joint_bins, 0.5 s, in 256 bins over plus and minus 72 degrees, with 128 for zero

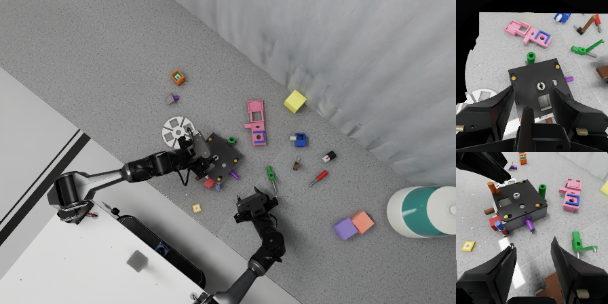R joints -5 99 -70 55 59 -90, 395 -170 86, 36 68 -64, 88 -47 1, 53. L joints -35 106 -95 9 47 -20, 415 21 118, 57 -24 -79, -38 -93 0, 57. Camera 274 -165 1503, 13 9 -99, 61 -79 1

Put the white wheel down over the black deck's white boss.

125 128 129 128 127 128 137 161 115 165 93 110 186 146
